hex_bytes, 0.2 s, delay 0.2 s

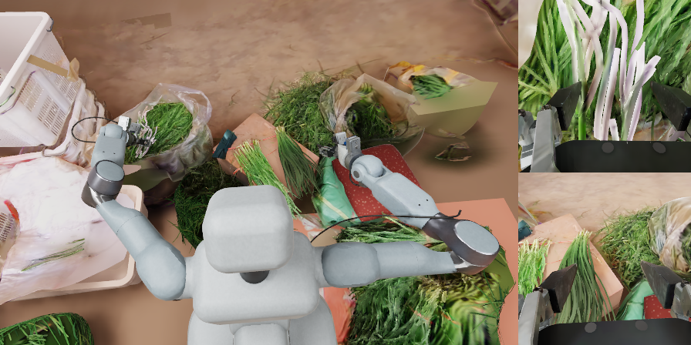R 265 1005 711, -27 57 77, 95 1 33, 74. L -597 1153 829, -1 86 51, 98 10 -15, 77. Camera 1505, -2 87 49, 100 2 0

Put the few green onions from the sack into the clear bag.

8008008008008008004248027F880280080080048B
